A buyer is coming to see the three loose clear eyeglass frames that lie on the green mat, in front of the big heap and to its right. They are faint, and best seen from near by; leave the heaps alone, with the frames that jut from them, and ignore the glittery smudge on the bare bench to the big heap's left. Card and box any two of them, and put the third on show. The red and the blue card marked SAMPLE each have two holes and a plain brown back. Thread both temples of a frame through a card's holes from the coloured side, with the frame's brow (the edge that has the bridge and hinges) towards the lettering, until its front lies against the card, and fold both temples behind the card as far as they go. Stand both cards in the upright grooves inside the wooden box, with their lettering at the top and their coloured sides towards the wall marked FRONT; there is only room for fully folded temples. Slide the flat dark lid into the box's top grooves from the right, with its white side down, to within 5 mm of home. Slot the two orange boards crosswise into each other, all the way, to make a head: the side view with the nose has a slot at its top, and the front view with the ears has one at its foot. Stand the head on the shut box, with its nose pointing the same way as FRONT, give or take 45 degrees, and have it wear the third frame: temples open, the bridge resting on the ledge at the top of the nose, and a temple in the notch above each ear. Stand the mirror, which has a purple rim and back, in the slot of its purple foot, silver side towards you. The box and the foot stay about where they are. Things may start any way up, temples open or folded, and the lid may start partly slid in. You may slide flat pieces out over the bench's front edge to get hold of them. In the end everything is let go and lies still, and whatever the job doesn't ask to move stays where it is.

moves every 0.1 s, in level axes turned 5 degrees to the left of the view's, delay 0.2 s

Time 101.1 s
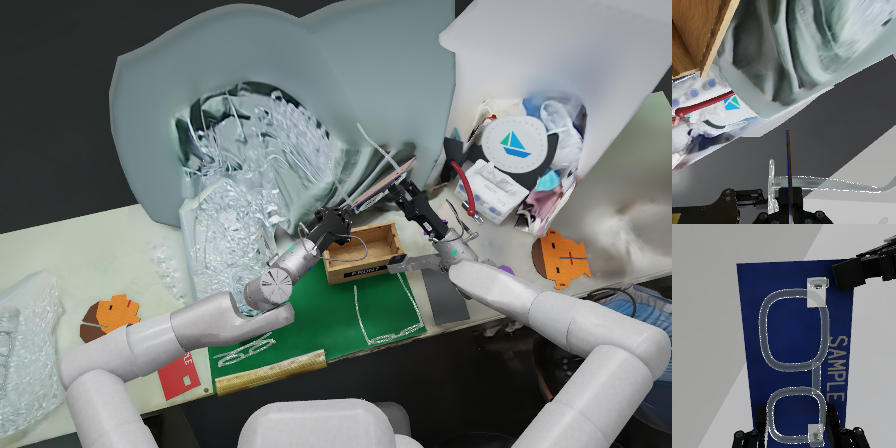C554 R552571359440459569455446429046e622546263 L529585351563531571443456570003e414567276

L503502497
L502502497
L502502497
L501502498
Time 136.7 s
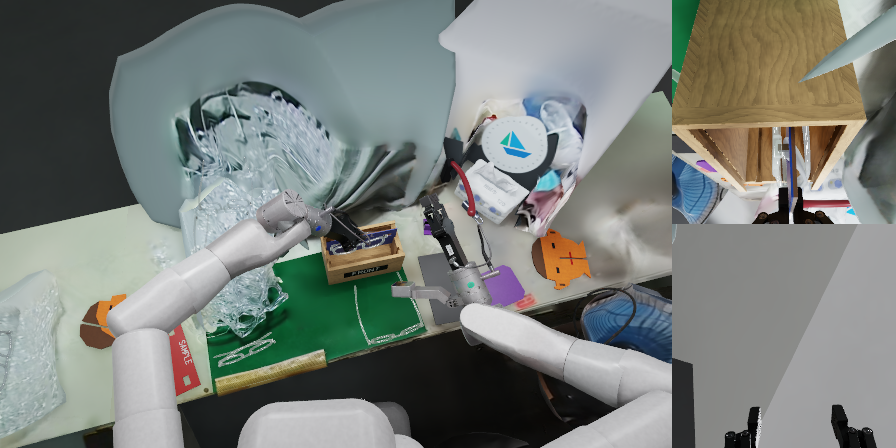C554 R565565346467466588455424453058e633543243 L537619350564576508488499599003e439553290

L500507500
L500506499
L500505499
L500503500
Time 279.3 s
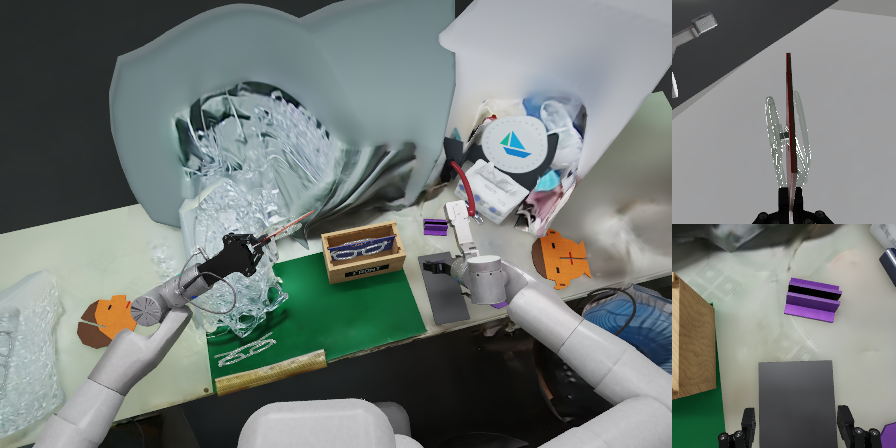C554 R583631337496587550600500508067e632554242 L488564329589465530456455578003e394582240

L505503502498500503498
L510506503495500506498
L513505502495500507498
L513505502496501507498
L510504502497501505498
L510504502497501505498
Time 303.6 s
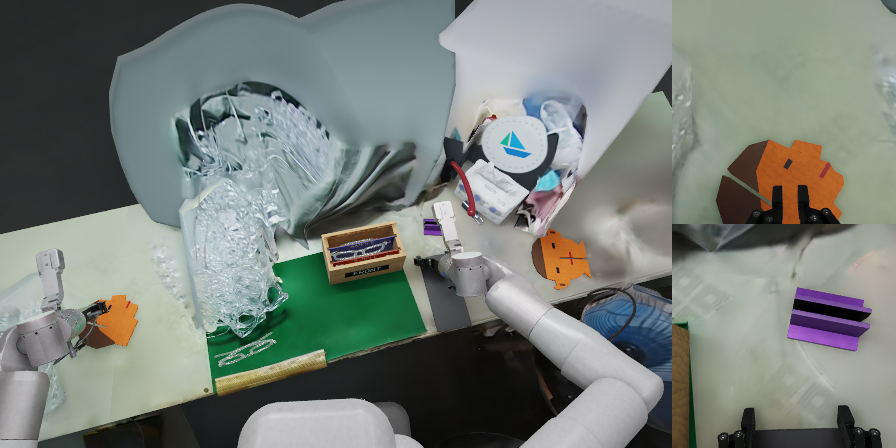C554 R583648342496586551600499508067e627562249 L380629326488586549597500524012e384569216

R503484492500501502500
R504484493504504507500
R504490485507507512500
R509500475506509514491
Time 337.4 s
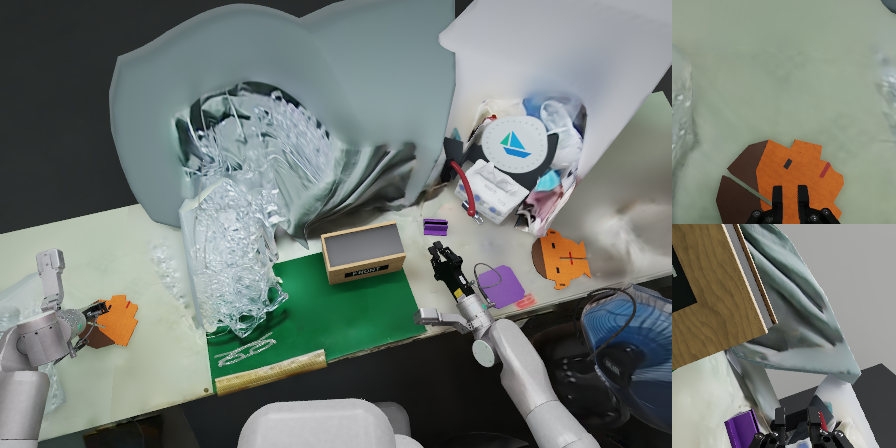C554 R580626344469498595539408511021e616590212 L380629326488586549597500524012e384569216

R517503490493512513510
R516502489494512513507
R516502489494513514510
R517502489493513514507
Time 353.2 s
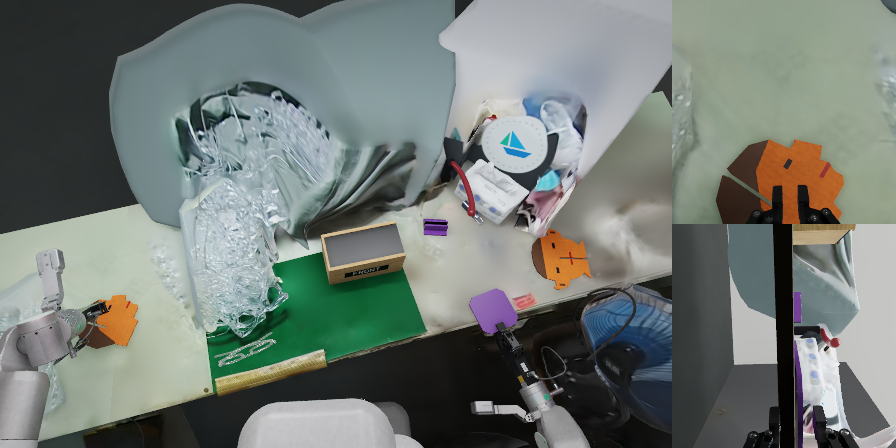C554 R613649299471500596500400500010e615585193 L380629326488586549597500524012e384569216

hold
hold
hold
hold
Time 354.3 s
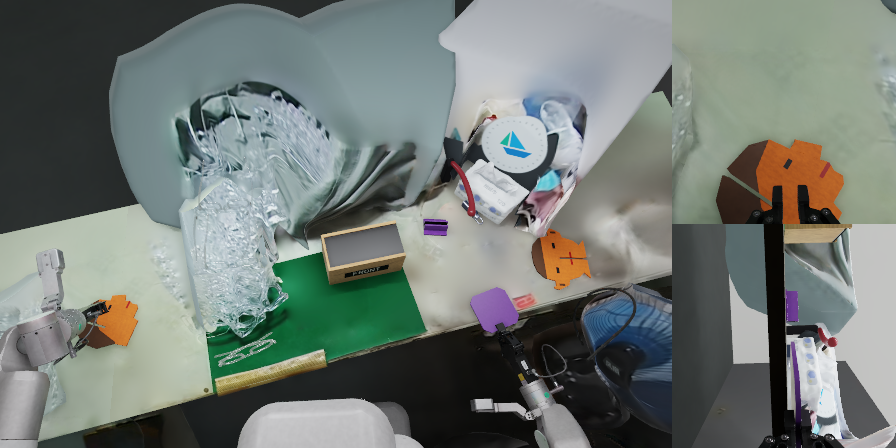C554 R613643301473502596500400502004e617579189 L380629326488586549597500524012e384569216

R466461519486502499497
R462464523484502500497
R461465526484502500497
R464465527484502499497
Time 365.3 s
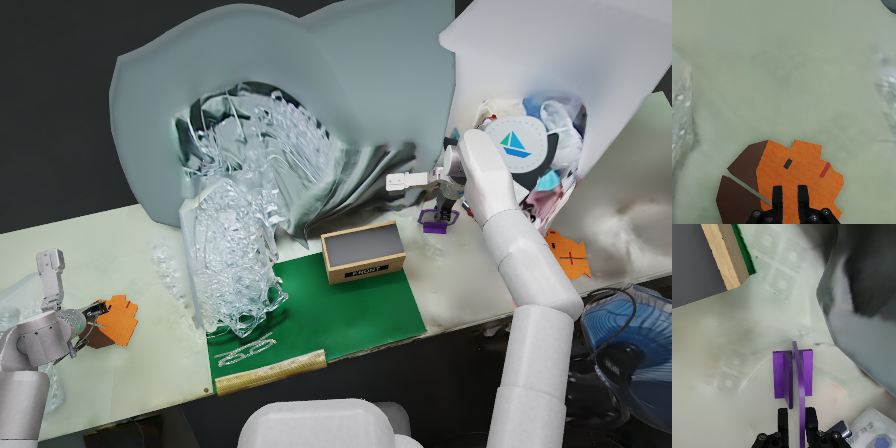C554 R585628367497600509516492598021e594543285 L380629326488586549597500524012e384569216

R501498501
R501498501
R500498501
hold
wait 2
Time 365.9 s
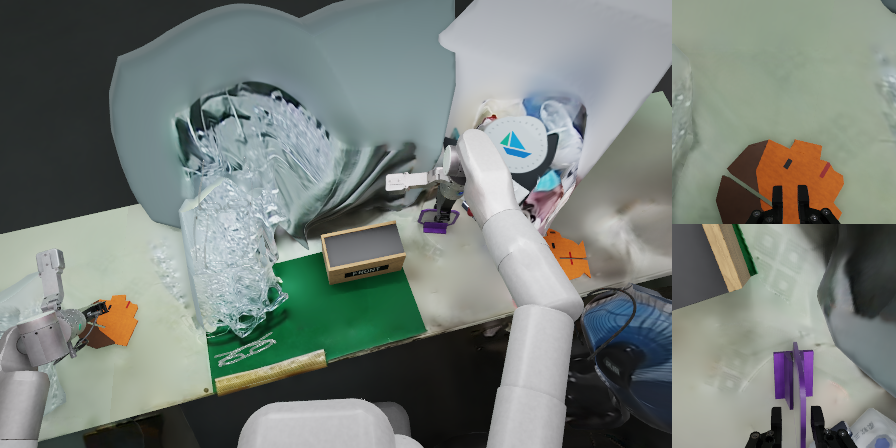C554 R585627367497600509516492598023e594543284 L380629326488586549597500524012e384569216

hold
R500491499
R500482499
R501474499502500499500
R502471499504500499500
R509475491507504500509
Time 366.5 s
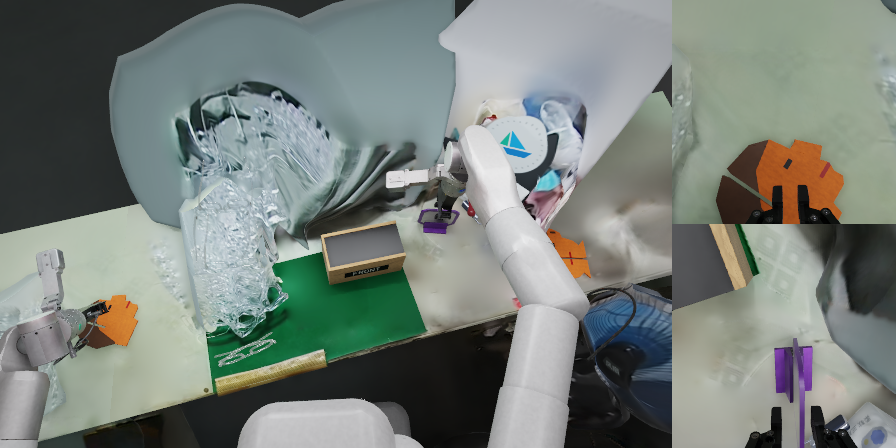C554 R585620366498599510516491598023e599539282 L380629326488586549597500524012e384569216

R517481484508508501509
R523491476506511502511e541486469
R526498474504513502506e537491468
R525501475503511501500
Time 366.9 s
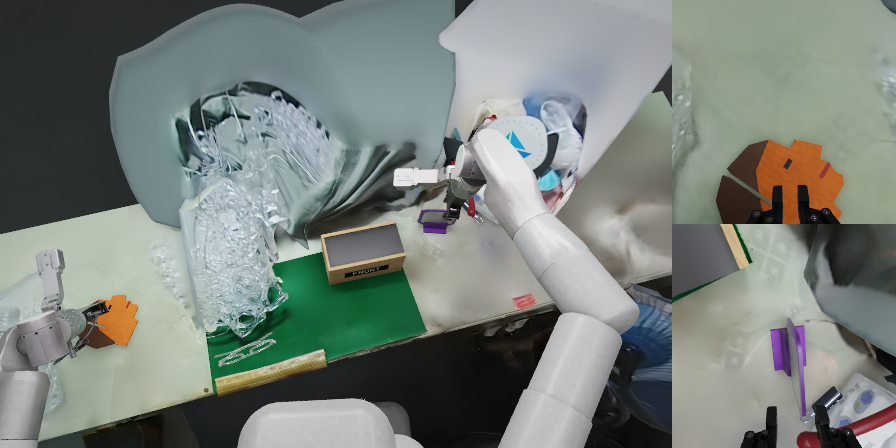C554 R591614360499598520528481594035e612534273 L380629326488586549597500524012e384569216

R523502475503511502506
R524502473504513503506
R523503475504512503500
R523504474503512503506
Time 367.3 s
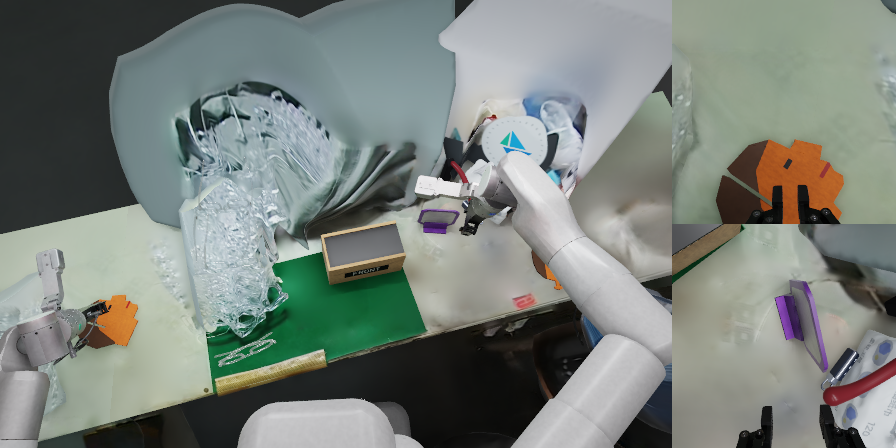C554 R600614352500597525543478588041e622533262 L380629326488586549597500524012e384569216

R524505472503513502505
R523505474503512502500
R523505473502512503505
R525505472503513503505
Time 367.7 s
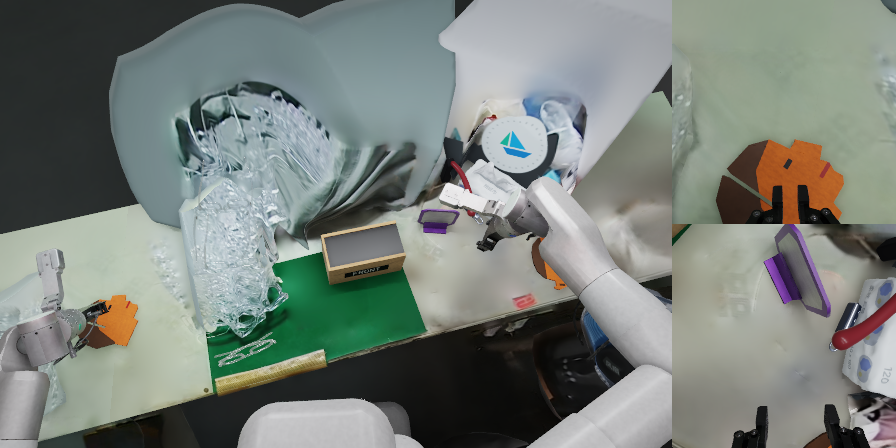C554 R609615342502595530558475578046e630535249 L380629326488586549597500524012e384569216

R523505474503512502500
R524506474503513502506
R526506474504515503505
R520505480502511502500
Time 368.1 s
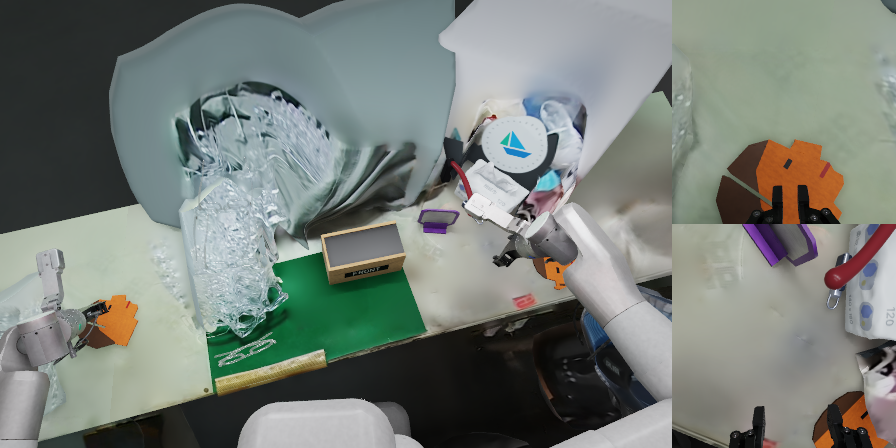C554 R619616332505593536574473562054e636537236 L380629326488586549597500524012e384569216

R520506484502512502506
R522506486504516502506
R527508483504518502500
R525508486504518503500
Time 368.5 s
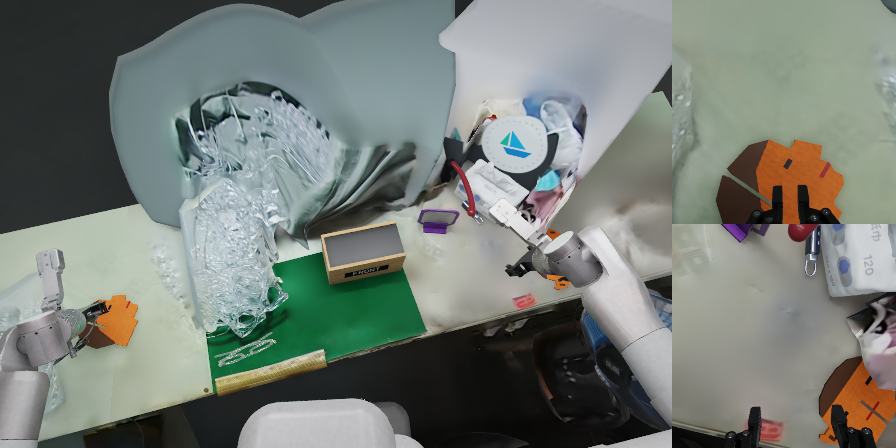C554 R628618326509591539586472544060e637538227 L380629326488586549597500524012e384569216

R524508490505518503500
R523508493505518503500
R522509494504518503500
R522509496504518502500
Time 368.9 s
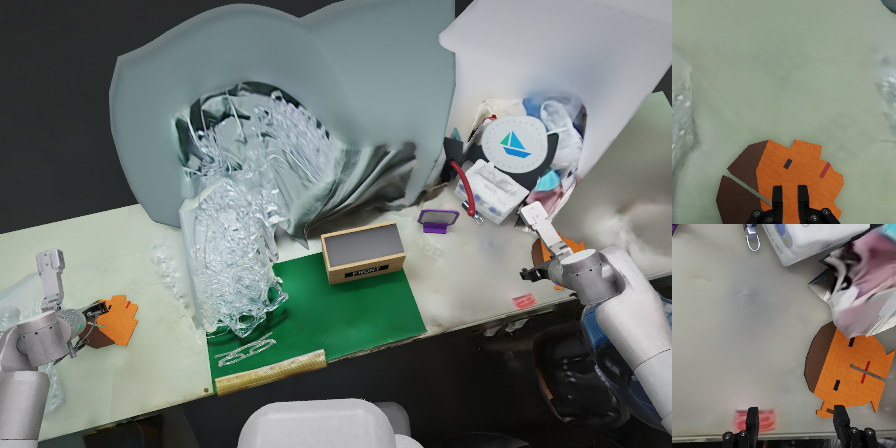C554 R636620324515589543594474521061e638538222 L380629326488586549597500524012e384569216

R521509498505518502500
R520509499505518503500
R521510500504518503500
R520509502504518503500
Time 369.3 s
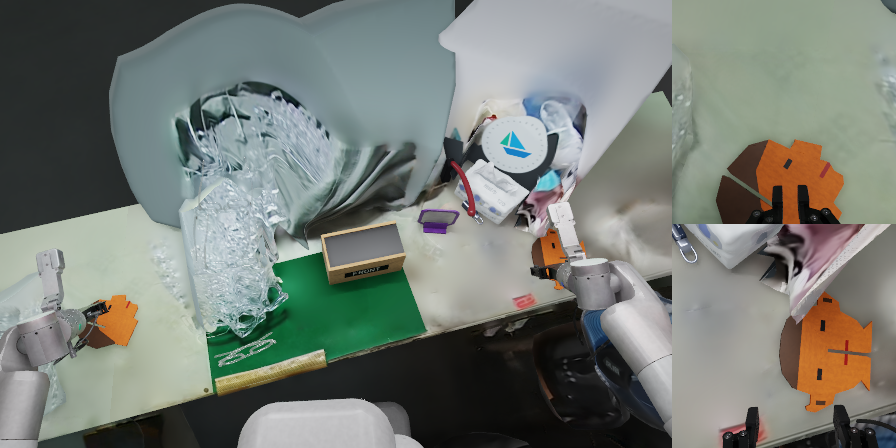C554 R645622324523586545597478493061e638538221 L380629326488586549597500524012e384569216

R517509503504517503500
R517509504504517502500
R517510504504517502500
R517510505505518503500
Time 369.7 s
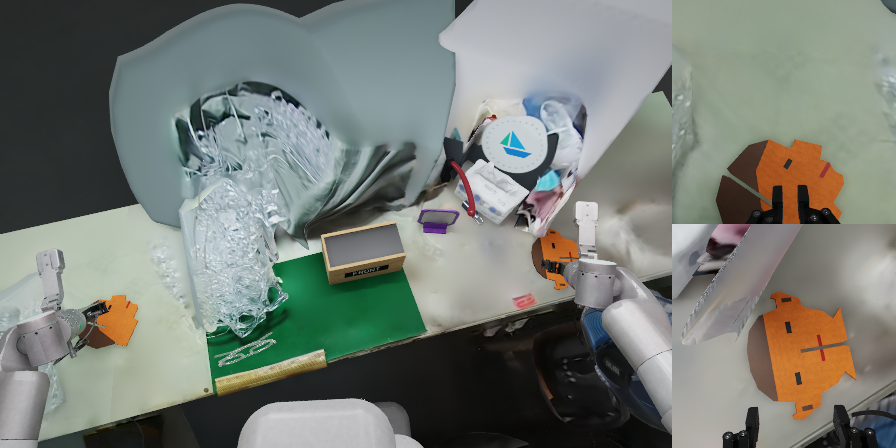C554 R653625326531584544593483466061e638539224 L380629326488586549597500524012e384569216

R518510504505518503500
R518510504504517503500
R510507502502510501500
R508506502502509501500
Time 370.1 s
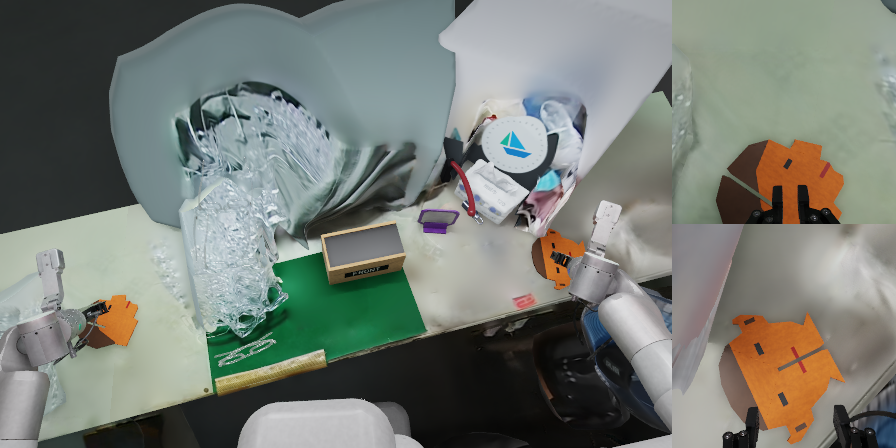C554 R661628329539582542580492441061e637540229 L380629326488586549597500524012e384569216

R509507502502511502500
R511507502502510501500
R505505501501505501500e499507503
R504504500501505501500e499507502
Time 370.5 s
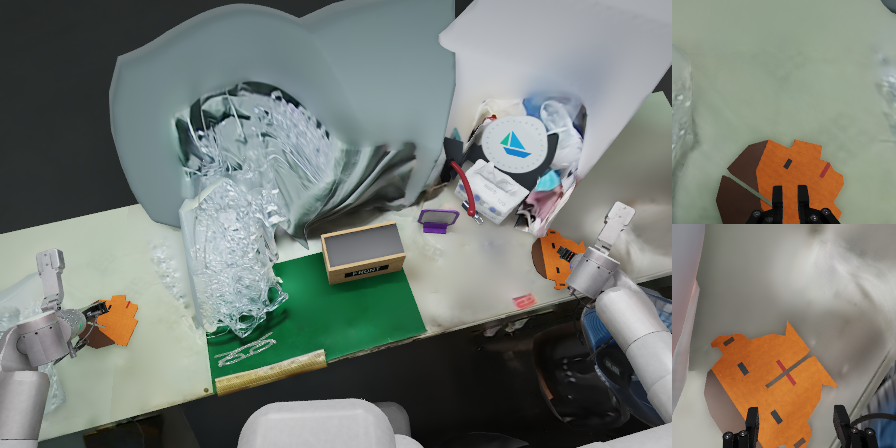C554 R665629330543581539572496431061e637542232 L380629326488586549597500524012e384569216

R505507498501506501500
R506508498501507501500
R506505501501507501500
R506505501501506501500
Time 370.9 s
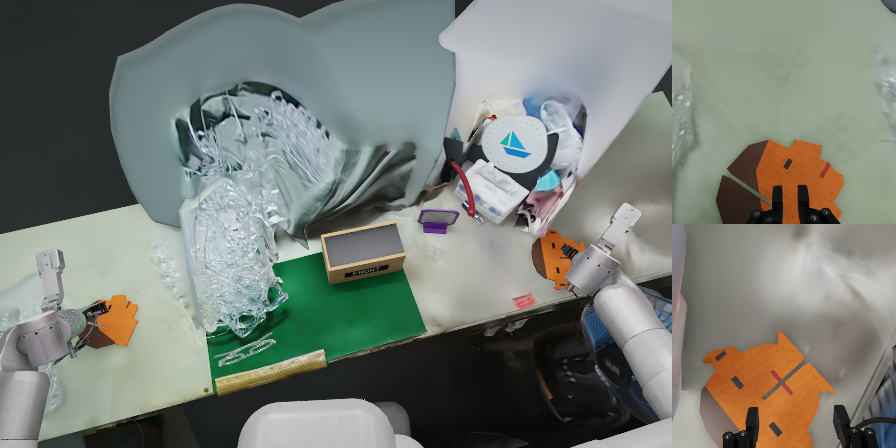C554 R667630330545581538566498425061e636543233 L380629326488586549597500524012e384569216

R504504501501505501500
R501503500
hold
hold
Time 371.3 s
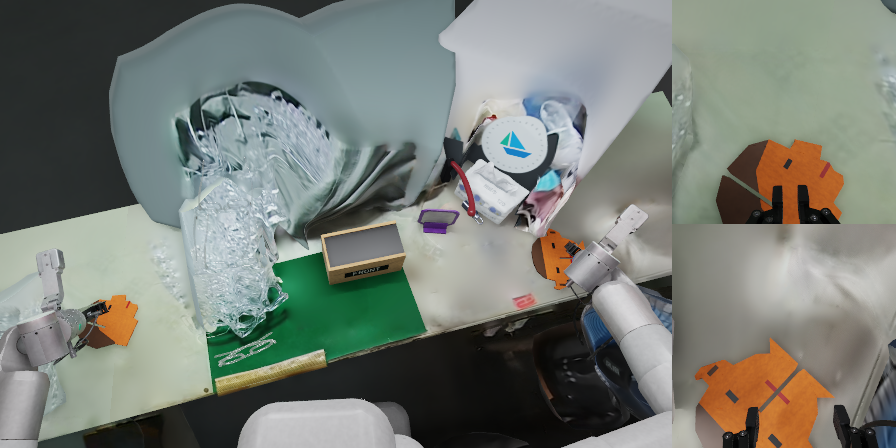C554 R669631331547581536561500421061e636544235 L380629326488586549597500524012e384569216

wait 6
R507508510
R514516521
R510514518
R509515518499499500500
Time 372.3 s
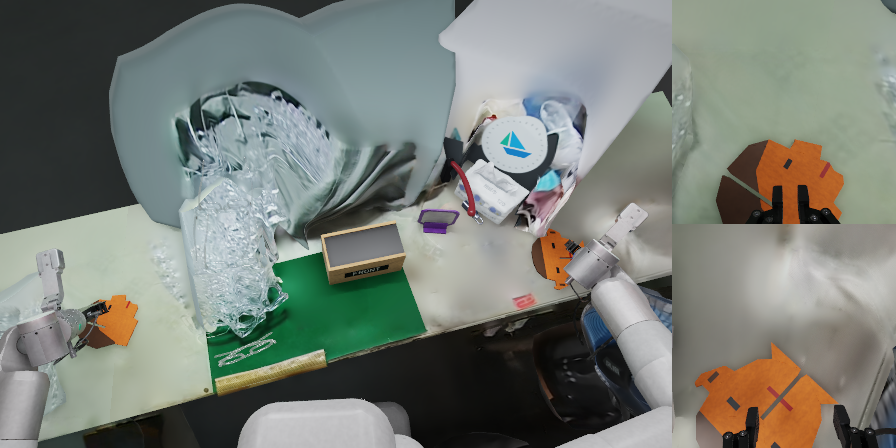C554 R672634336546581536561500421061e634546241 L380629326488586549597500524012e384569216

R512516521
R511514517
R508513514e489517516
R507513512500499499500e489517514
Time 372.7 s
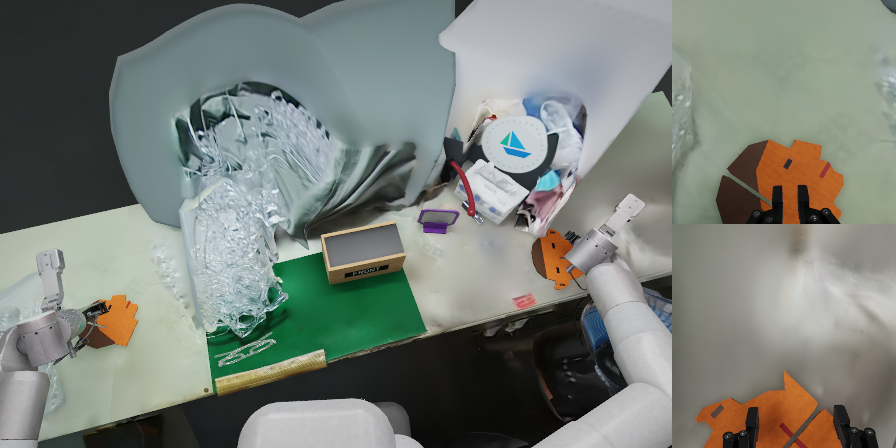C554 R676639342546581536561500421061e630551248 L380629326488586549597500524012e384569216

R504514509
R504511507
R502506505
R500506502
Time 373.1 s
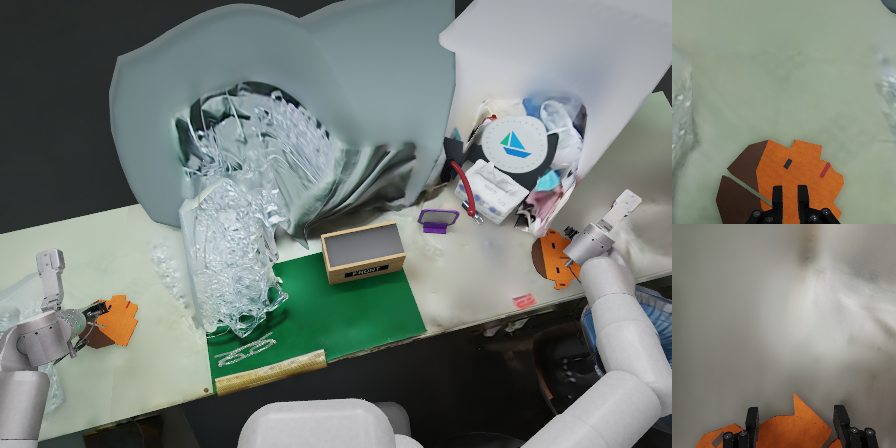C554 R678643347546581537562500421061e626555254 L380629326488586549597500524012e384569216

R500507500
R500509500
R500508500
R500507500
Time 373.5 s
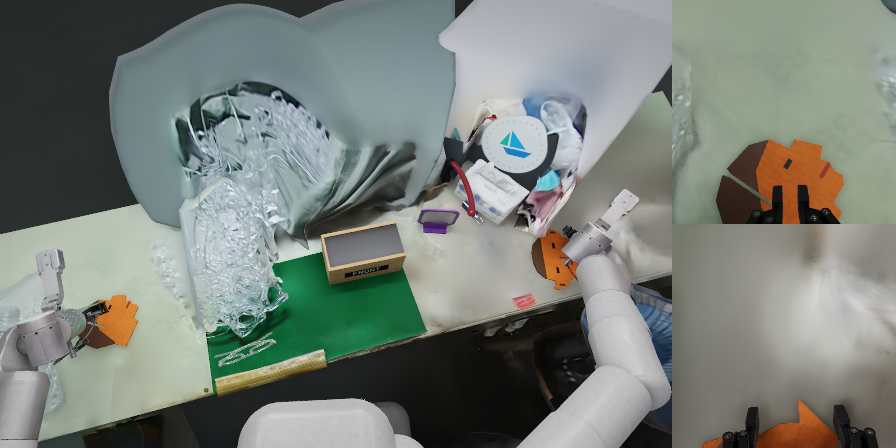C554 R678646347546581536562500421061e624557256 L380629326488586549597500524012e384569216

R500507500
R500504499
hold
hold
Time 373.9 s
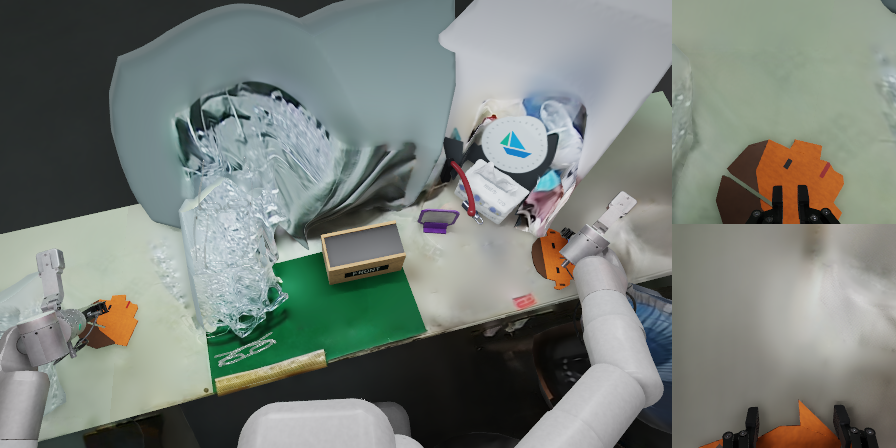C554 R678648348546581536562500421061e623558257 L380629326488586549597500524012e384569216

hold
hold
R501501500
R501502500
R500502500
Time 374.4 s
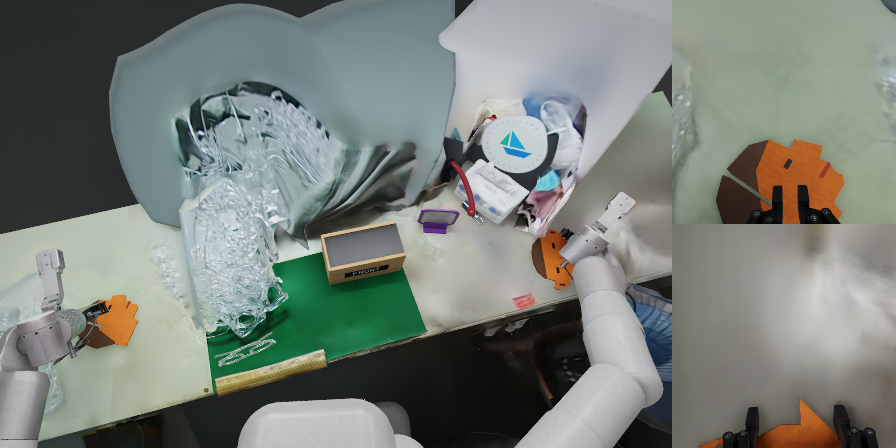C554 R679648347546581536562500421061e623558257 L380629326488586549597500524012e384569216

R499502500
R499502500
R499502500
R498501500
R498501500
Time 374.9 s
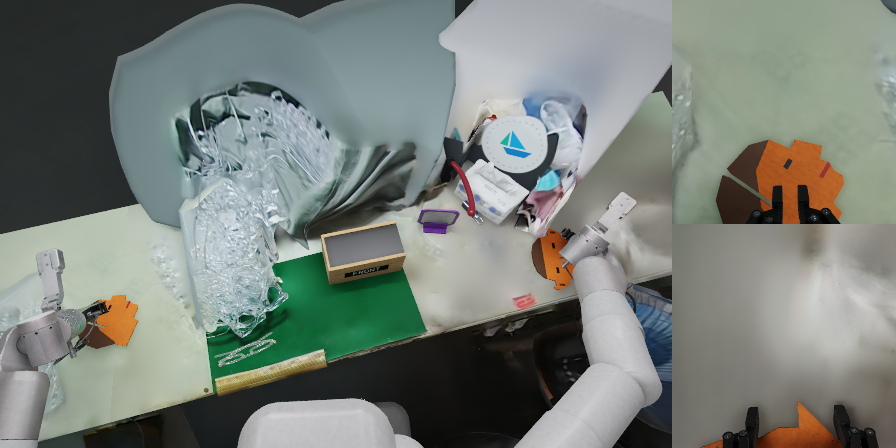C554 R679648347547581537562500421061e623558257 L380629326488586549597500524012e384569216

R498501500
R499501500
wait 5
R496501497
R492500494
R486500489
R483500486
R479500483
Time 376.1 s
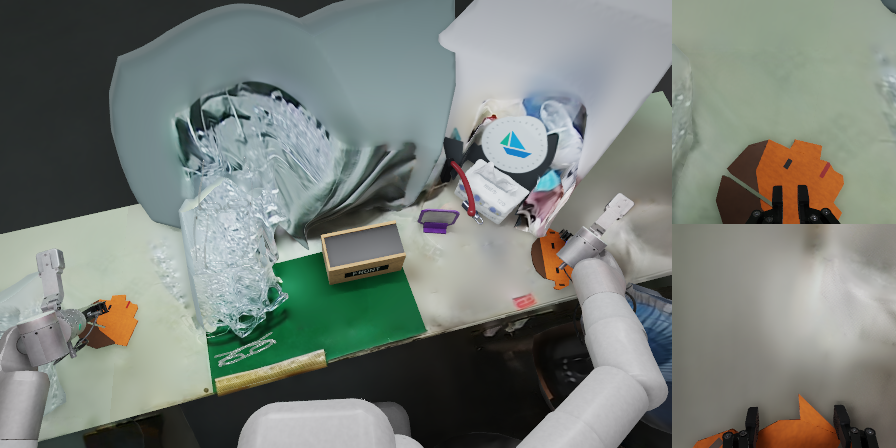C554 R675648345547581536562500421061e626557253 L380629326488586549597500524012e384569216

R477500482
R476500481
R476500481e509500479
R476500481e508501480
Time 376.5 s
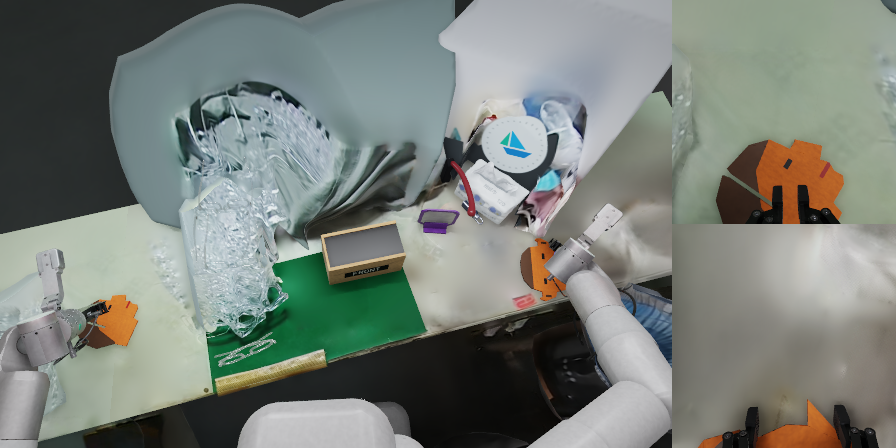C554 R666648339547581537562500421061e630555247 L380629326488586549597500524012e384569216

R477501481
R478500481
R477500481
R477500481
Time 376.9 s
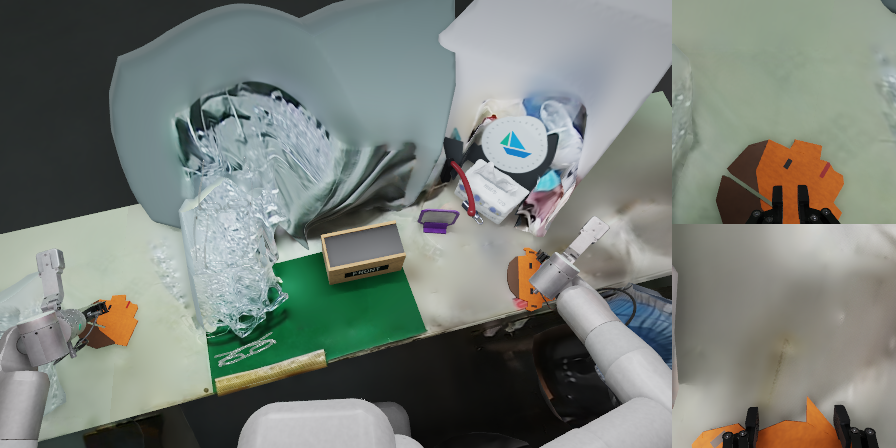C554 R655648331546581537562500421061e633554240 L380629326488586549597500524012e384569216

R477500481
R487491488
R498483496499499499500
R502482497499496493500
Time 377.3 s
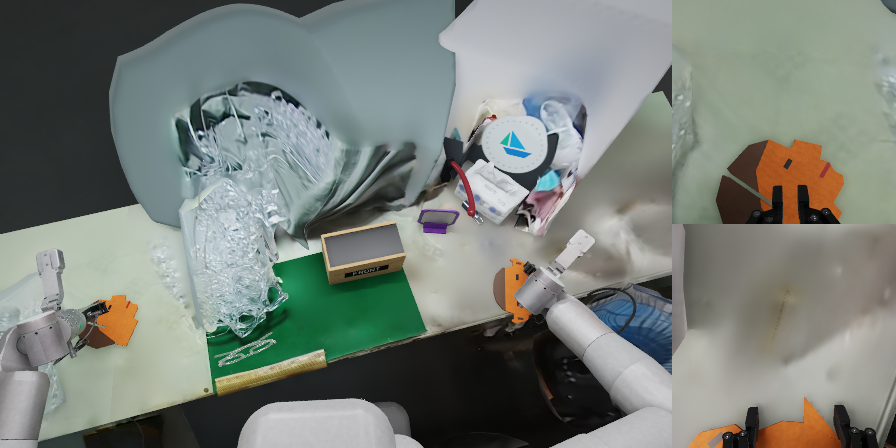C554 R647648325546581536562499422061e634552237 L380629326488586549597500524012e384569216

R498486495500493488500
R493494489499491486493
R492497486498490486492
R491499485497490486491
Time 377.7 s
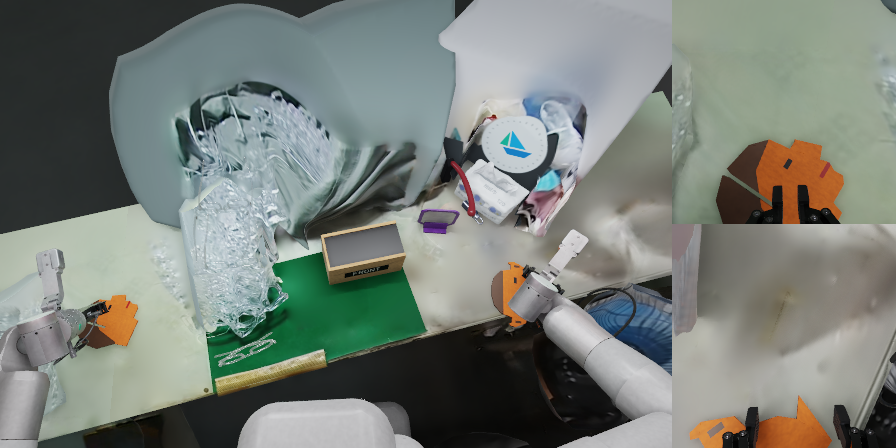C554 R646643322555573540570486430057e635551234 L380629326488586549597500524012e384569216

R492498486498491485495e500507496
R491499486498491485493e499508496
R489502484497490486495
R490502485497490486493
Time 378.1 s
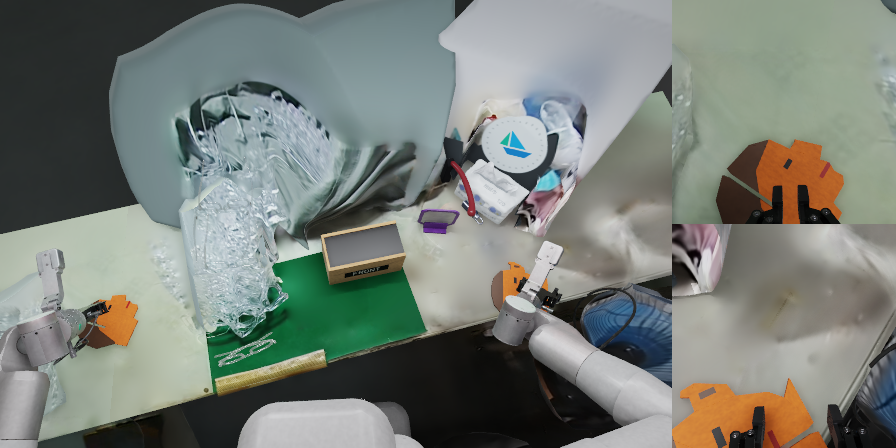C554 R642642317564561547574467441048e635553234 L380629326488586549597500524012e384569216

R490500486497490486495
R490500486497490486493
R490500486497490486495
R490500486497490486493
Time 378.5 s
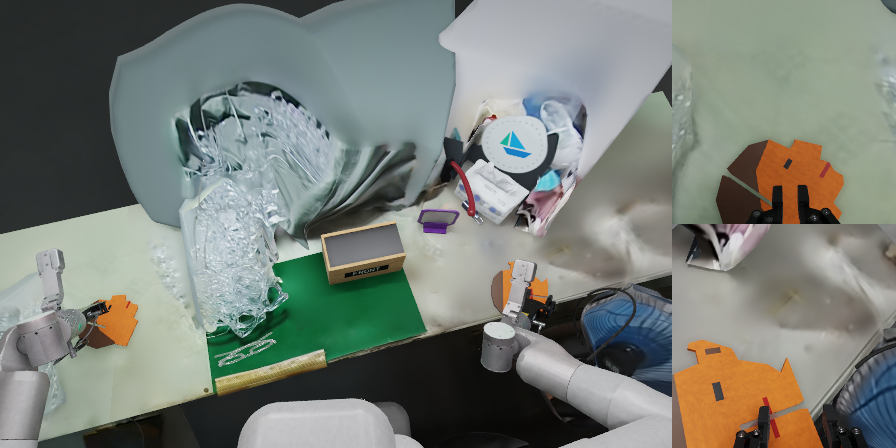C554 R639641312568550553573451453041e634556232 L380629326488586549597500524012e384569216

R490500486498490486495
R493502482497493486493e489546442
R496506474496494486495e489539447
R501509470495495486500e490528455
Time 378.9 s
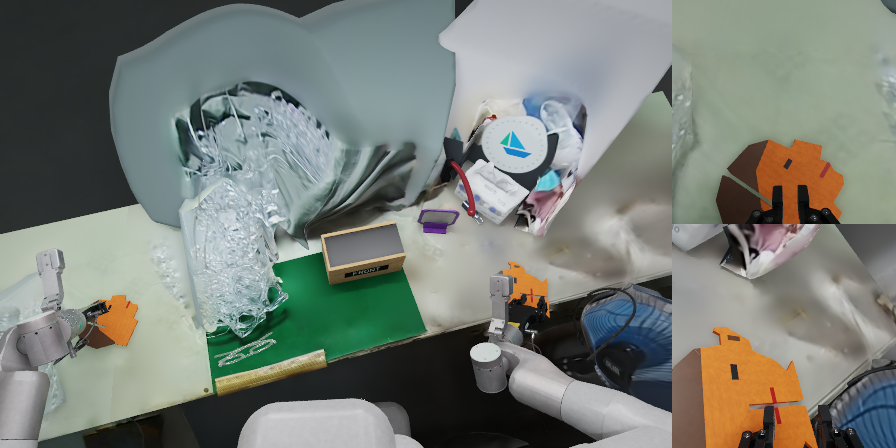C554 R633639312567539564570439464033e633562226 L380629326488586549597500524012e384569216

R503510474495498492500e493515471
R501509483497499496500
R498500494500497494500
R498499494499496493500
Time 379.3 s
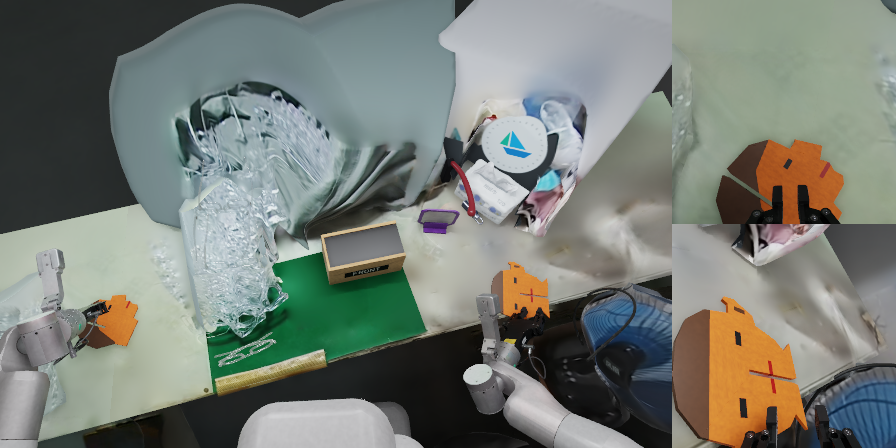C554 R633641304568533566563428471031e630571214 L380629326488586549597500524012e384569216

R498500493499497494500
R499499495499497495500
R500500497
Re498502495
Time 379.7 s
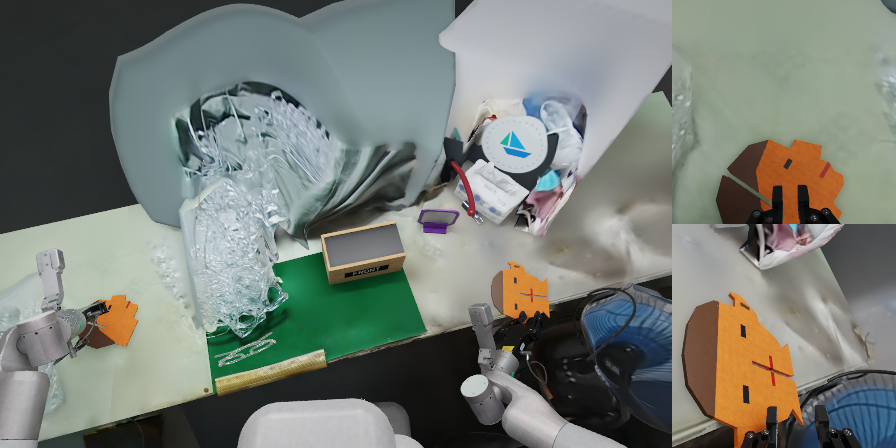C554 R631641301567528569558422475031e629572211 L380629326488586549597500524012e384569216

R502497502e498503496
hold
hold
R501498502
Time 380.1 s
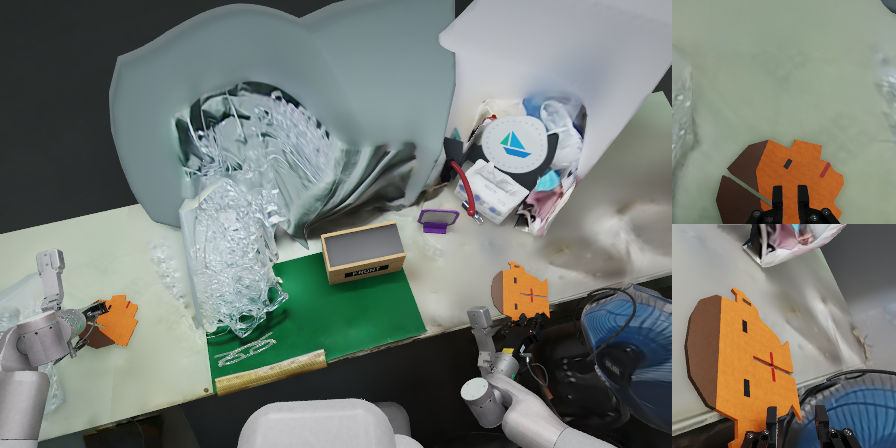C554 R631641301567528569558422476031e629572210 L380629326488586549597500524012e384569216

R501498502
R501498501
R500499501
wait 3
R495500494499497493500
R490501487498493487500
R488508481495493486500
